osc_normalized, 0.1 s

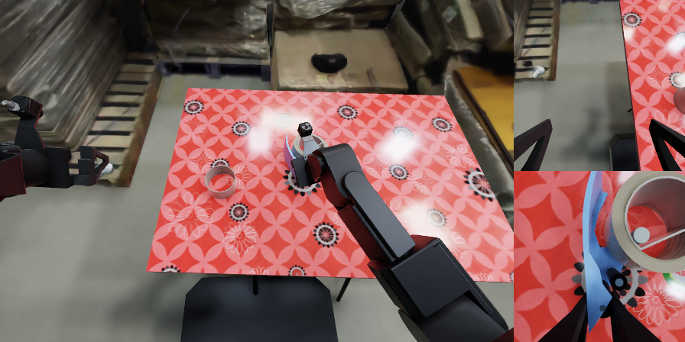R 504 -112 60, 37 12 -92, 28 -96 -1, 20. L 463 364 201, 65 -5 -76, -8 -100 0, 99. Base. Camera 214 27 585, 49 -3 -87, -2 -100 2

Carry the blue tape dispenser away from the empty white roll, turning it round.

[-0.026, -0.089, 0.003, 0.011, -0.008, 0.053, 1.00, 0.000, 0.000, 0.000, 0.000, 0.000, 0.000, -1.00, 0.000, 0.000, 0.000]
